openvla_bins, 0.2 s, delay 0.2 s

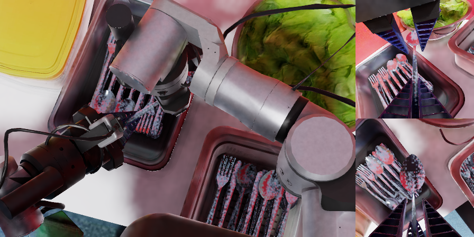R -21 -42 990, 9 16 98, 55 82 -19, 32. L -81 -3 995, 69 -45 57, 53 85 3, 12. Camera 1130, 0 -21 -98

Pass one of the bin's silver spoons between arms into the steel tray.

137 142 122 126 129 117 112 123 123 133 127 129 119 0
